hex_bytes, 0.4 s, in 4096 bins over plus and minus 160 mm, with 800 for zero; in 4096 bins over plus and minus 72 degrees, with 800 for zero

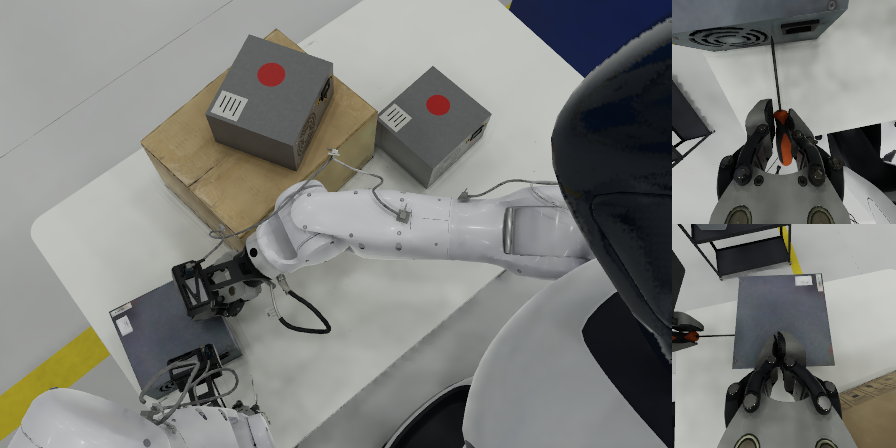R -210 974 229, -75 56 -35, -43 0 90, 0. L -161 1017 81, -15 95 29, 92 3 40, 17. Camera 1082, 0 93 36, 100 0 0

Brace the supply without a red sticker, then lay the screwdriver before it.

8217FF831800800800FFF81A8017EE80480D801FFF
